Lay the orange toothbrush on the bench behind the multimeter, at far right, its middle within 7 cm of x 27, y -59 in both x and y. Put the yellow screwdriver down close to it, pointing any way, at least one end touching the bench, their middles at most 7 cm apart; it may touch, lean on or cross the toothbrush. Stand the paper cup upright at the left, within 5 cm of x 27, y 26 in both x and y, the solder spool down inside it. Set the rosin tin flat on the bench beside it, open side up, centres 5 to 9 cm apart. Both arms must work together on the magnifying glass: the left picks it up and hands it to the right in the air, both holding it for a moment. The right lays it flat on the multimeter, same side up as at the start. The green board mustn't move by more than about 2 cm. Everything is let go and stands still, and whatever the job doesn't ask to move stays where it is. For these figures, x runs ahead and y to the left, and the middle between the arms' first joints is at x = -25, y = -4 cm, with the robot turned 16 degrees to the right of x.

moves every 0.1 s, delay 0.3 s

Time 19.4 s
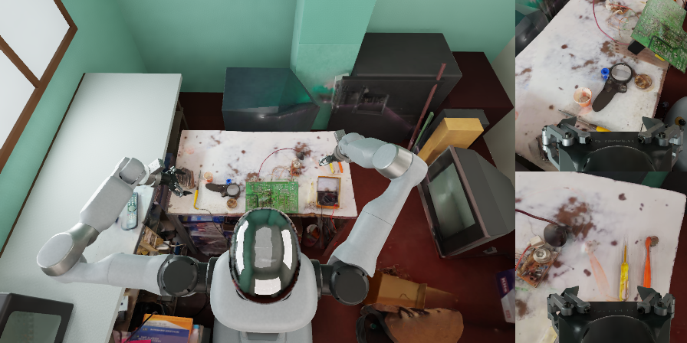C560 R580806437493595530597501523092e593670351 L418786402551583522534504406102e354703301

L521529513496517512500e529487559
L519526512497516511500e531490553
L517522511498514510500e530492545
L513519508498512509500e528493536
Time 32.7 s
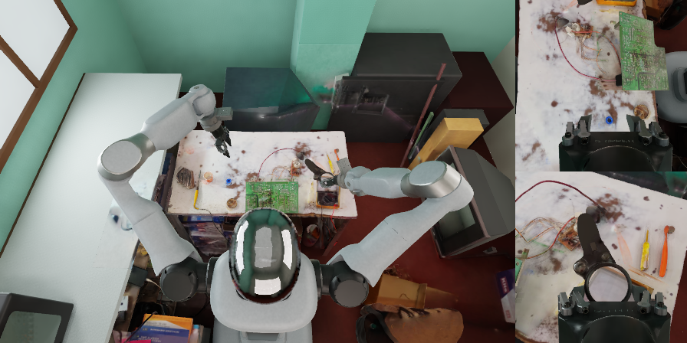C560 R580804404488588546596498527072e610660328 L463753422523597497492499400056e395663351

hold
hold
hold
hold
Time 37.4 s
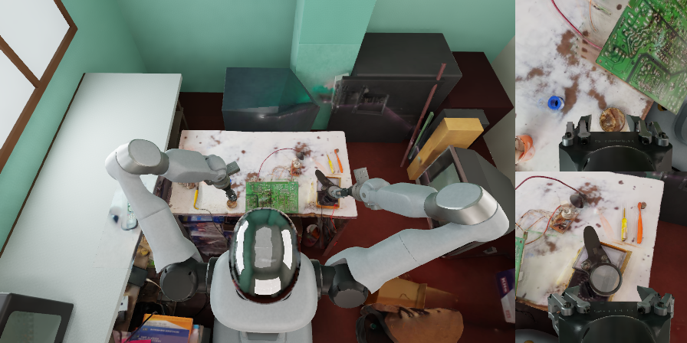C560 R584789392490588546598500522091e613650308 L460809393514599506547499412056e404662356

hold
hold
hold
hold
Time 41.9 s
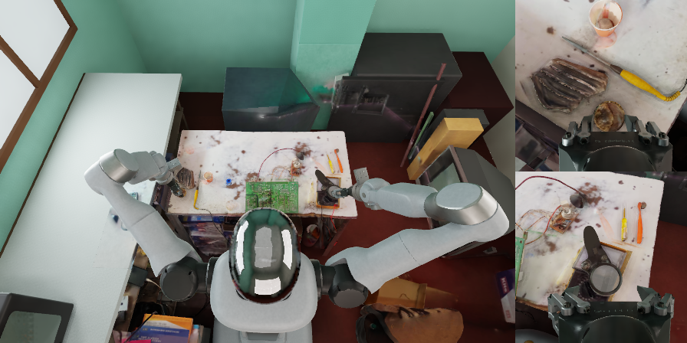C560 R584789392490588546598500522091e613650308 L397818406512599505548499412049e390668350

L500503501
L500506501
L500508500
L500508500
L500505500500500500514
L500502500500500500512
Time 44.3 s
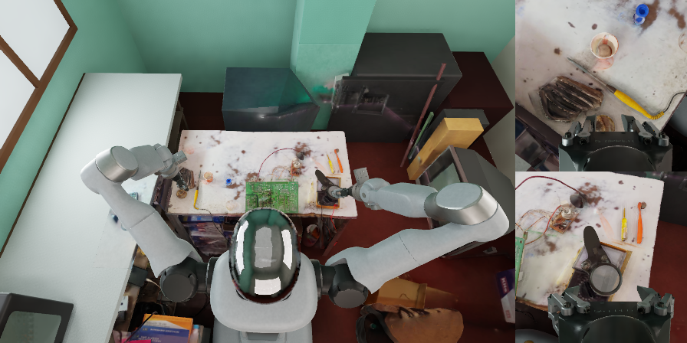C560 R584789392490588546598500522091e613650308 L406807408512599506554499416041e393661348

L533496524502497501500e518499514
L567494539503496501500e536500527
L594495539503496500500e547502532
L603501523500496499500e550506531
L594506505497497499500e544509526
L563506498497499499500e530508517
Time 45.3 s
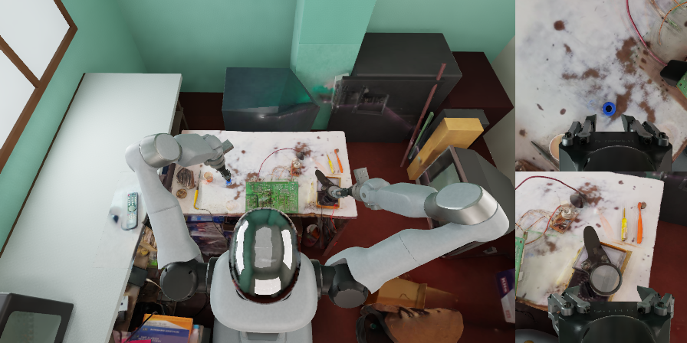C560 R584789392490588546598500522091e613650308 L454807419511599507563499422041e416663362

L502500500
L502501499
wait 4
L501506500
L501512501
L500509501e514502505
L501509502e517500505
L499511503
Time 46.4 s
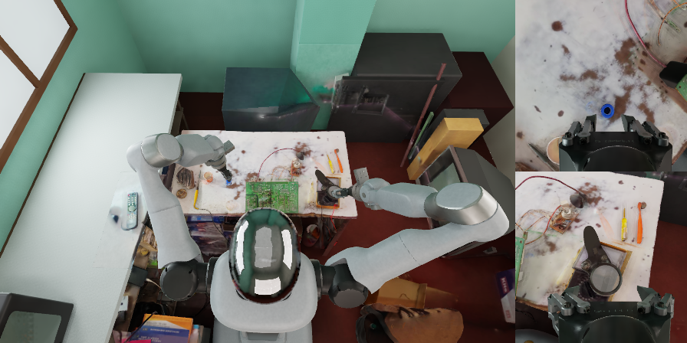C560 R584789392490588546598500522091e613650308 L455808419511599507563499422041e417664362

L498509501
L499509502
L501512503
L501510501
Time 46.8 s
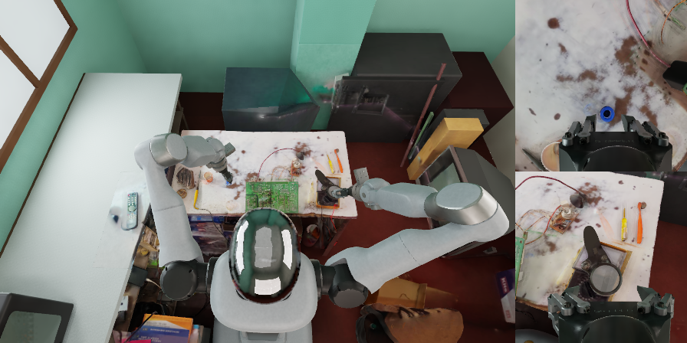C560 R584789392490588546598500522091e613650308 L455813419511599507563498422041e421666365

L501505501
L501503503
L501503502500501500472e507501502
L501501502500501500472e506499501
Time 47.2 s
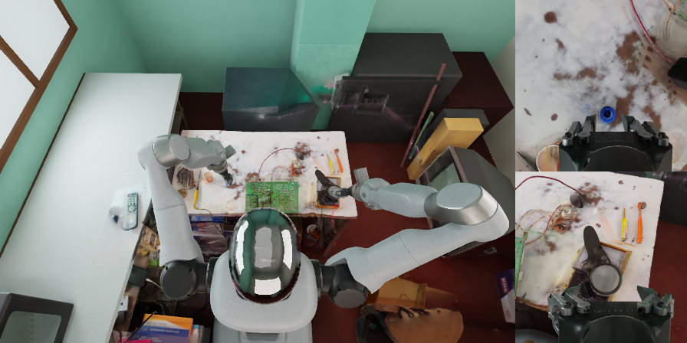C560 R584789392490588546598500522091e613650308 L455816419511599507563499422041e422668366

L499499501500500501480
L499499501500500501490
L499500501500500501490
L499500501500500500490
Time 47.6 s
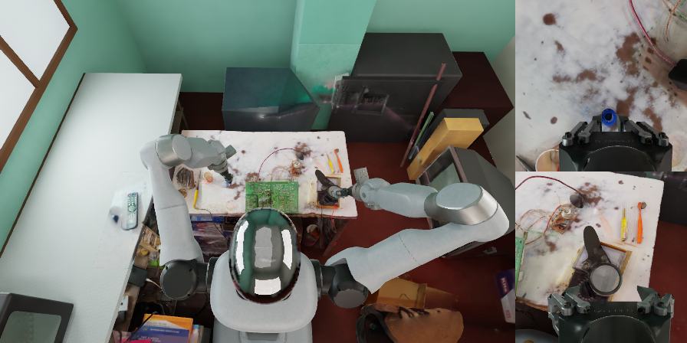C560 R584789392490588546598500522091e613650308 L456817420511599507563498422024e423669366

L495488501
L492477501
L478471506
L467474506
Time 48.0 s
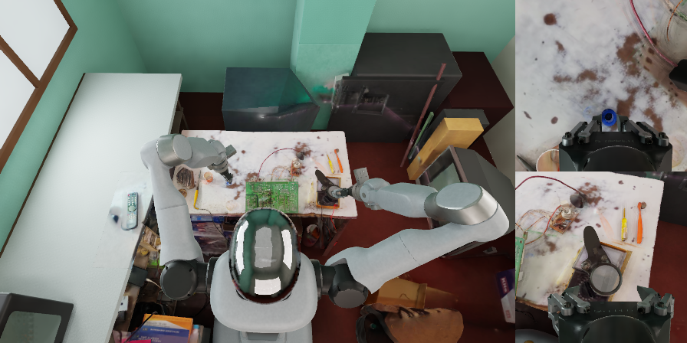C560 R584789392490588546598500522091e613650308 L456817420511599507562498422024e423668366

L458475508
L460474509e493484488
L461474511e496485489
L460474511
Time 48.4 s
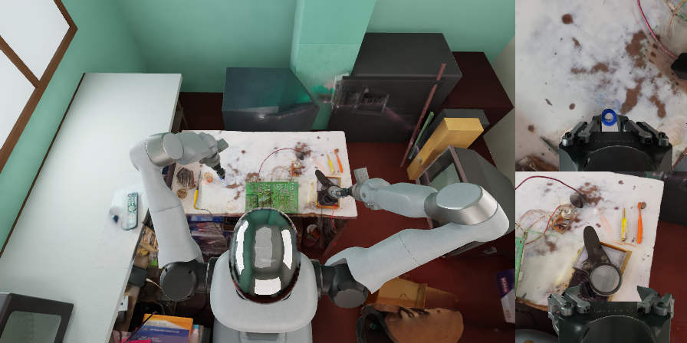C560 R584789392490588546598500522091e613650308 L444805422511599506562498422024e418661361

L476484508
L491494504
hold
hold
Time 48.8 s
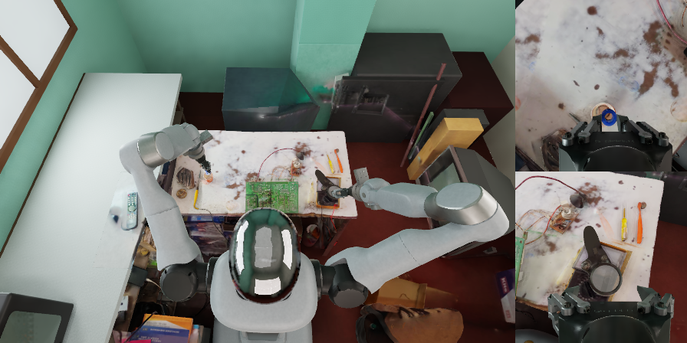C560 R584789392490588546598500522091e613650308 L432797426511599506562498422024e416657358

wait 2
L501504501
L501509501
L500512500
L500512500
L501511500e506505506
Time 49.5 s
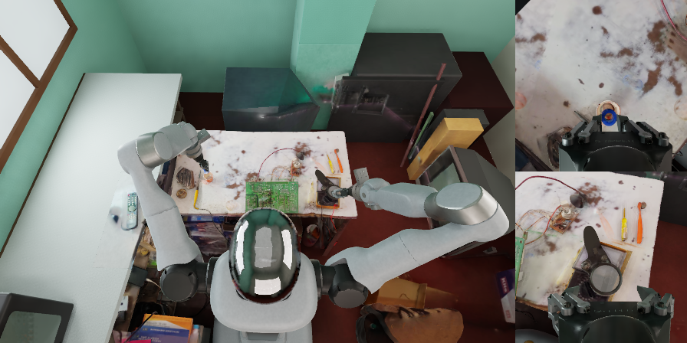C560 R584789392490588546598500522091e613650308 L431797426511599507563499422024e415657358

L501512500e507505506
L498512500
L498512500
L499512500
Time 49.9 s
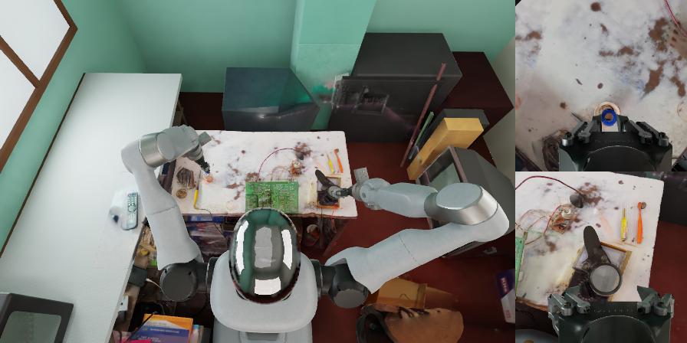C560 R584789392490588546598500522091e613650308 L431802426511599507562498422024e416660360

L499512500
L500512501
L501512501
L500511501
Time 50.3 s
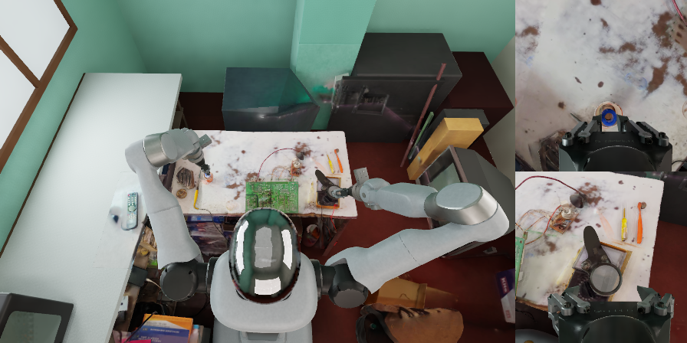C560 R584789392490588546598500522091e613650308 L431807426511599507562498422024e417663362

L500511501
L500507501
L501507500
L501507501
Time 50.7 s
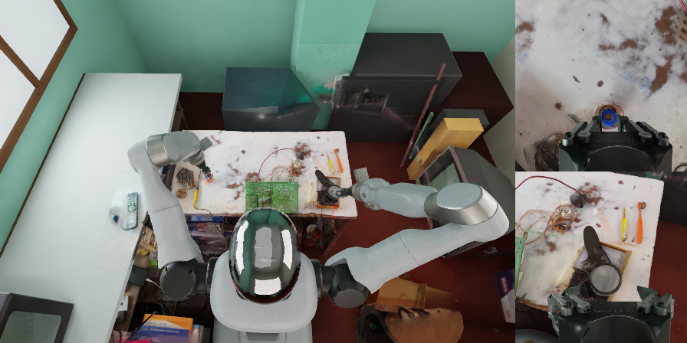C560 R584789392490588546598500522091e613650308 L431810426511599507562498422024e417665363

L500508500
L500504501500500500514
L500502501501500500505
hold
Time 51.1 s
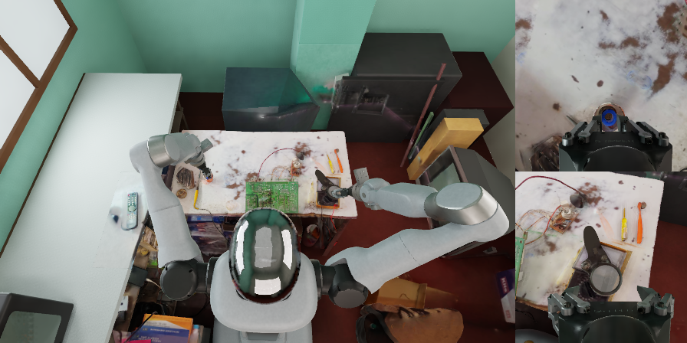C560 R584789392490588546598500522091e613650308 L431813426511599507562498422024e417667364

hold
hold
hold
hold
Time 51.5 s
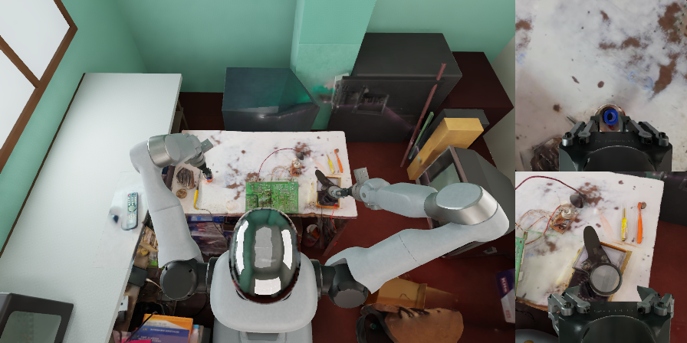C560 R584789392490588546598500522091e613650308 L431814426511599507562499422029e417667364

L500492499
L500483499
L498482499500500500538
L495488498499500500538
L496495496499500501528
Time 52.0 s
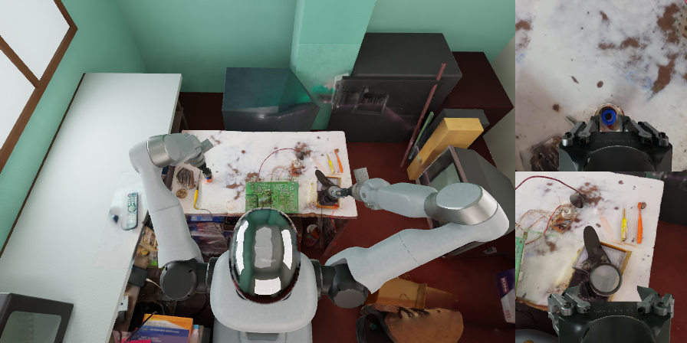C560 R584789392490588546598500522091e613650308 L431812426511599508562499422028e417666364

L497497500500499501509
hold
hold
hold
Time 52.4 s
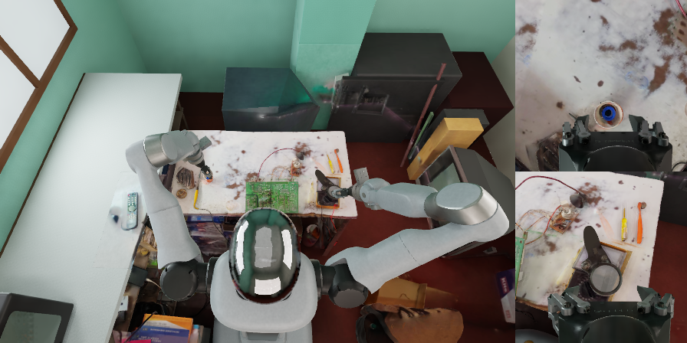C560 R584789392490588546598500522091e613650308 L430808426511599507562499422065e416663362

L499505500
L500511501
L501516501
L503515502
L503511502
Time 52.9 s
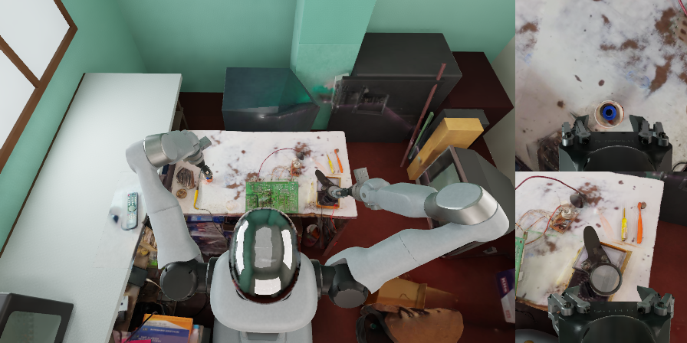C560 R584789392490588546598500522091e613650308 L430809426511599507563499422066e416664362

L503507502
L502503502500501500474
L502501501500501500474
L502500500500501499481
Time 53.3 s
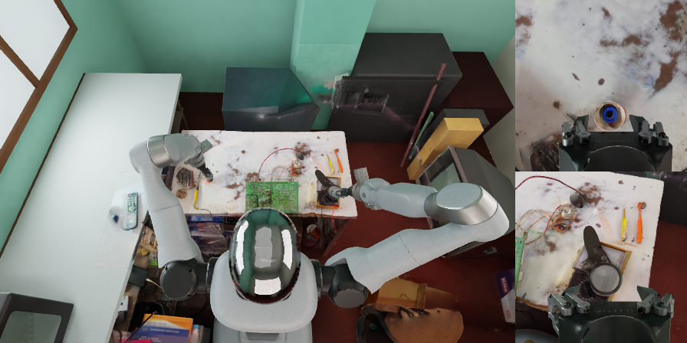C560 R584789392490588546598500522091e613650308 L430814426510599507563499422066e417667364

L502500500500500499491
L501500500500500500491
L501500500500500500491
L500489498
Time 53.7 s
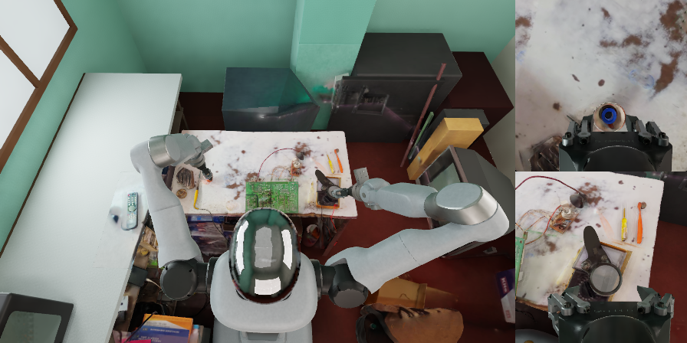C560 R584789392490588546598500522091e613650308 L430814426511599507563499422049e417668364

L498478497
L488471488500502500490
L479471478500504500490
L476472472500504500490
L478471471500504500490
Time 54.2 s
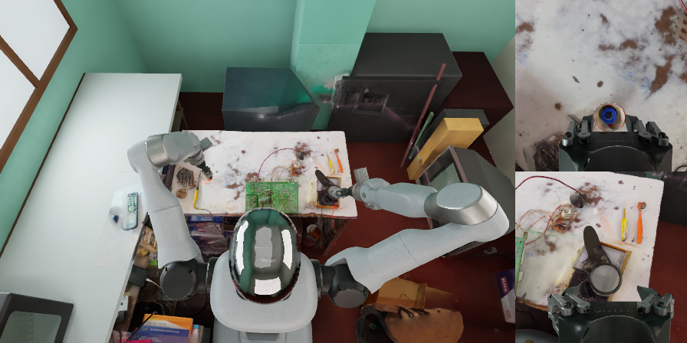C560 R584789392490588546598500522091e613650308 L430809425511599507562499421049e416663362

L487483481
L496495492
L500501497
hold
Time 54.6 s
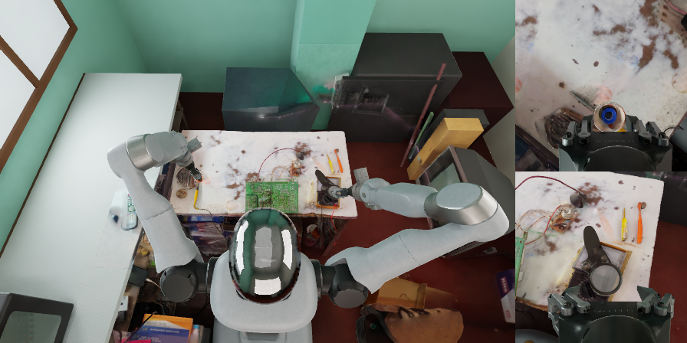C560 R584789392490588546598500522091e613650308 L421797416511599507557499418049e411653353

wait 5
L480508487500502501490e492501496
L443525454500506502490e473502486
L426539419499508501490e458504477
L450535419497506498490e464505479
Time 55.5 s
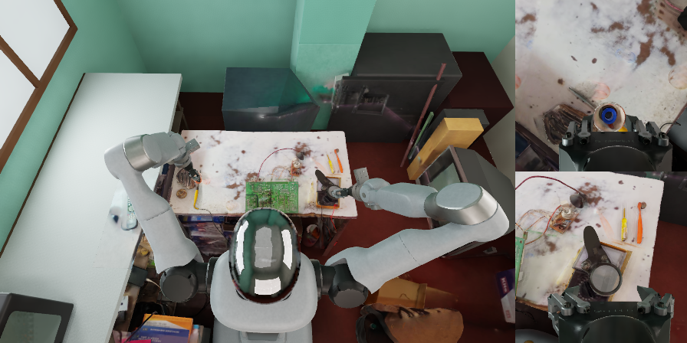C560 R584789392490588546598500522091e613650308 L418798414511599507555500417049e407652350

L487516457498502498490e484502490
L501502492
L502499502
hold
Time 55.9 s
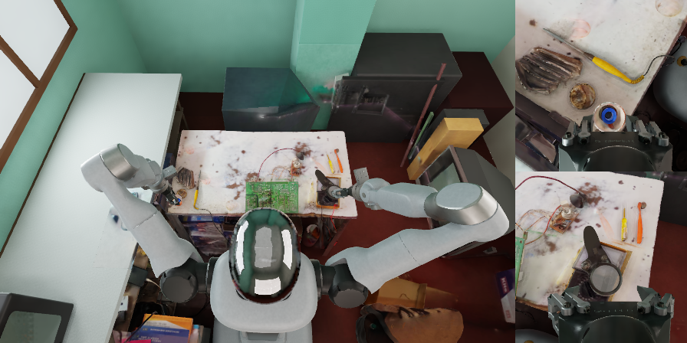C560 R584789392490588546598500522091e613650308 L396809390511599505548499412049e397654345

L500500502
hold
hold
hold
hold
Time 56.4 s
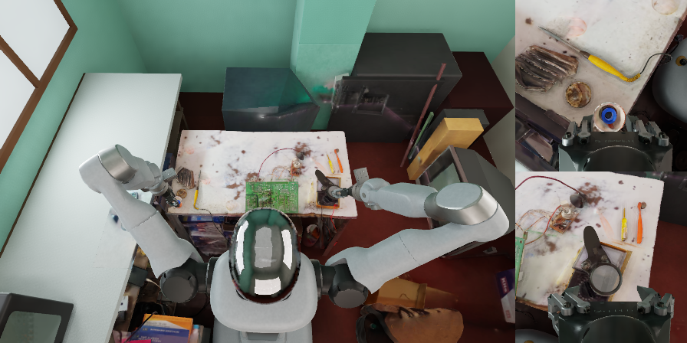C560 R584789392490588546598500522091e613650308 L397809389512599505548499412049e396653345

L500505500
L500510500
L500512500
L500512500
L501508500500500499514
L501503500500500499512
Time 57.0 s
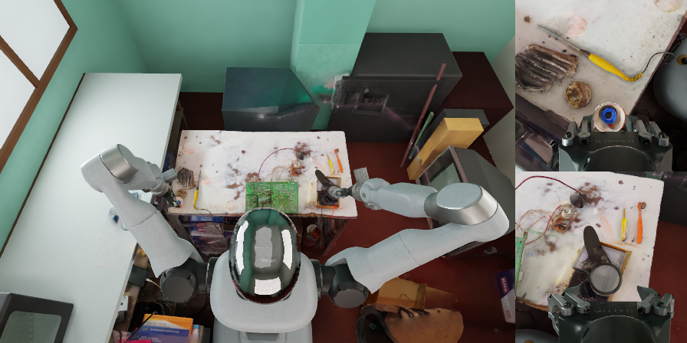C560 R584789392490588546598500522091e613650308 L396812390511599505548499412049e396655346

L501500500500500499509
hold
hold
hold
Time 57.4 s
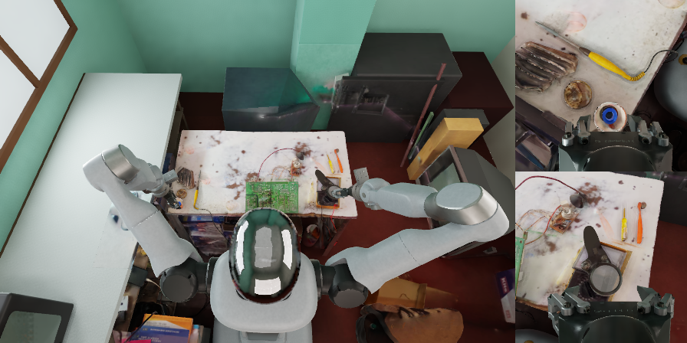C560 R584789392490588546598500522091e613650308 L396814390511599505548499412059e395657347

hold
L499489500
L498478499
L500467501500500501506
L505462502500500501506
L504476503500500500505
